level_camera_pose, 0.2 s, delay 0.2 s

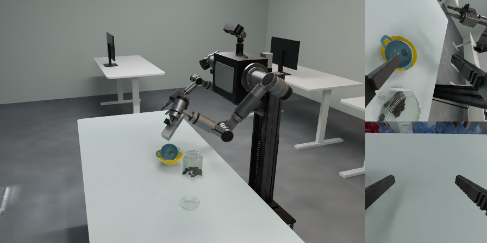R -121 715 2163, -75 60 -28, -35 1 94, 92. L -48 663 1688, -4 55 83, 54 -69 48, 79. Camera 902, 0 34 94, 100 0 0
R470679791425560472465501594092 L488666672496555583554431548079

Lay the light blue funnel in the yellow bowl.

R470679790425560471465501594092 L488665672496555583554431548080
